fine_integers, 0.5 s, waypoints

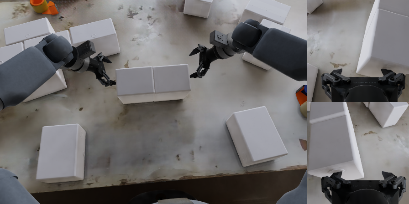R 627 -151 191, 21 52 -83, 97 -18 14, 102. L 621 170 187, 23 -50 -84, -97 -22 -13, 102. Camera 94 46 996, 42 -3 -91, -8 -100 0
62689,-15110,19106,-20984,-18210,-7563,10180,62141,16974,18702,21523,-17797,7549,10180

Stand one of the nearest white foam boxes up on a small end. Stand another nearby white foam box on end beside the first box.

65465,-13975,19431,-20739,-18135,-7750,10180,64966,15736,19288,21254,-17740,7855,10180
